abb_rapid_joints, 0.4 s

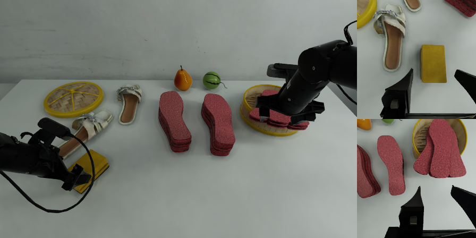R joints 11 101 -82 -11 55 27, 416 -245 146, 37 -8 -93, -17 -98 2, 72. L joints 12 88 -42 -43 33 76, 322 284 59, 40 -27 -87, -52 -86 3, 100. Camera 9 24 512, 74 -2 -67, -1 -100 1
T_ROB_R: MoveAbsJ [10.8,100.9,-81.6,-10.8,54.6,27.2], vmax, fine, tool0;
T_ROB_R: g_MoveTo 71.8;
T_ROB_L: MoveAbsJ [12.3,88.4,-41.6,-43.1,32.6,76.4], vmax, fine, tool0;
T_ROB_L: g_MoveTo 99.8;

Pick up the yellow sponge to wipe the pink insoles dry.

T_ROB_R: MoveAbsJ [6.7,117.1,-106.0,-11.1,70.5,32.7], vmax, fine, tool0;
T_ROB_R: g_MoveTo 70.7;
T_ROB_L: MoveAbsJ [11.4,93.0,-37.7,-54.6,25.5,89.2], vmax, fine, tool0;
